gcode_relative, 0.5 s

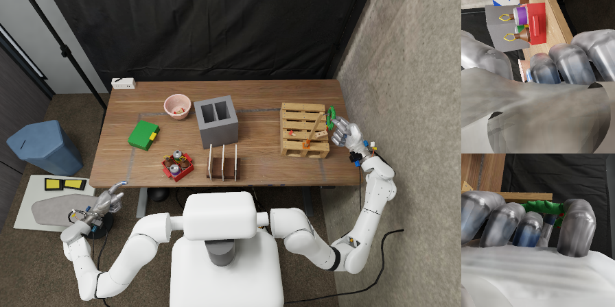R 452 -479 392, 47 83 30, -71 15 68, 14, tips -45 -157 216, -46 -193 218, -19 -163 137, 2 -167 131, 22 -172 125. L 272 461 130, 23 -97 7, 75 13 -65, 91, tips -53 115 214, -58 226 214, -11 152 136, 10 155 132, 31 158 127. Camera -188 -30 1350, 46 -1 -89, -4 -100 -1

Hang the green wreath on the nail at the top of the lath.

T1 G91 G1 X2.7 Y16.6 Z-5.6 A0.0 B0.0 C0.0 S0.0
T2 G91 G1 X0.0 Y0.0 Z0.0 A0.0 B0.0 C0.0 S91.8
